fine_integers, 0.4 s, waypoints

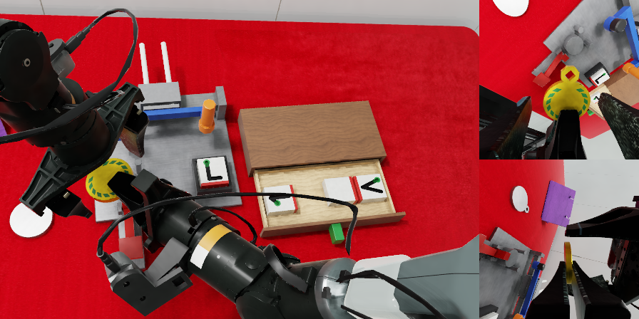R 260 40 153, 67 69 -26, 8 28 96, 7. L 273 58 156, -3 -22 -97, 76 -64 12, 86. Camera 4 4 690, 46 -17 -87, -11 -99 13
25964,4033,15339,6665,20407,14735,677,27321,5752,15568,26770,12261,-1850,8618

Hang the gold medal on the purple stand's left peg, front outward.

25946,4029,15356,6643,20397,14736,0,27221,5623,15277,26760,12277,-1854,7286
